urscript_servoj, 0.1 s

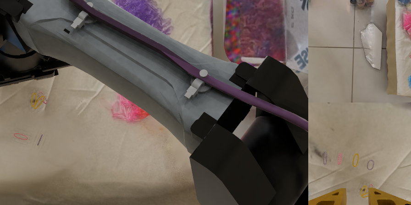R joints 52 134 116 -70 0 37, 288 54 47, 3 3 -100, 25 -97 -2, 15. L joints 12 76 98 -84 5 12, 270 352 306, 48 1 -88, -1 -100 -2, 93. Camera 54 2 790, 25 -13 -96, -1 -99 13
servoj([0.9003, 2.3393, 2.0284, -1.2170, 0.0030, 0.6511]) # right
rq_move(213) # right
servoj([0.2115, 1.3252, 1.7121, -1.4657, 0.0935, 0.2031]) # left
rq_move(0) # left

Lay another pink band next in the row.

servoj([0.9770, 2.2270, 1.8967, -1.1965, 0.0049, 0.1553]) # right
rq_move(211) # right
